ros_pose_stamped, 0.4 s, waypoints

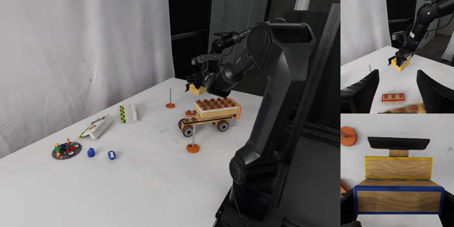R 409 -262 115, 32 1 -95, -5 -100 -3, 95. L 289 -30 242, 57 -80 -16, -81 -58 2, 62. Camera -47 715 497, 50 -73 -47, -83 -56 0
right_pose: {position: {x: 0.4090, y: -0.2624, z: 0.1146}, orientation: {x: -0.986, y: 0.025, z: -0.163, w: 0.010}}
right_gripper: {position: 0.0953}
left_pose: {position: {x: 0.2889, y: -0.0301, z: 0.2422}, orientation: {x: 0.681, y: -0.343, z: 0.573, w: 0.301}}
left_gripper: {position: 0.0615}

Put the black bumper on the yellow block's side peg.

right_pose: {position: {x: 0.4100, y: -0.2720, z: 0.0875}, orientation: {x: -0.986, y: 0.028, z: -0.166, w: -0.003}}
right_gripper: {position: 0.0540}
left_pose: {position: {x: 0.2889, y: -0.0300, z: 0.2421}, orientation: {x: 0.681, y: -0.343, z: 0.573, w: 0.301}}
left_gripper: {position: 0.0629}
